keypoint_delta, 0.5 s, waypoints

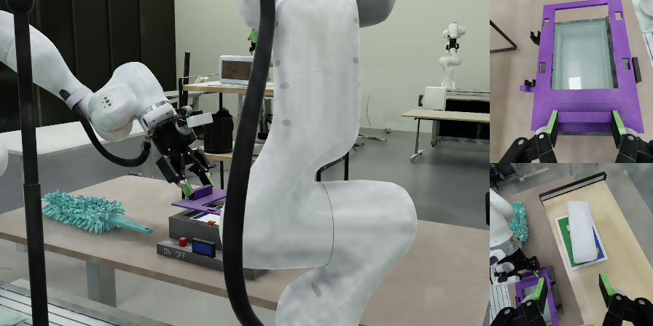R 48 -2 1354, -41 83 38, 71 3 71, 76. L -102 336 1203, 51 79 -34, -54 -1 -84, 71. Camera 458, 0 22 98, 100 0 0

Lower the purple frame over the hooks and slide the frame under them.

R482500535505503501495499499 L502506499523501536480499469
